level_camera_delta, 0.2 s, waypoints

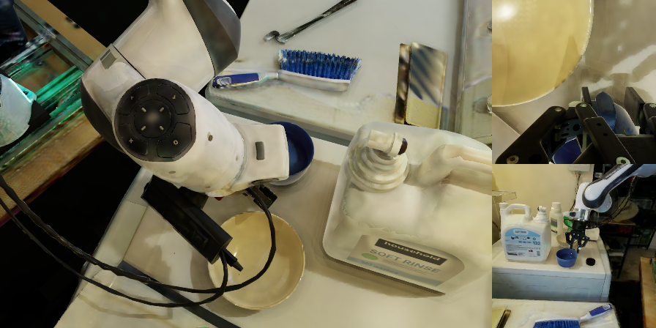R 3 595 268, 22 94 26, -73 -2 69, 39. Camera 715, 0 89 45, 100 0 0

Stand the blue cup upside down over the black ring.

R504501500499500498501
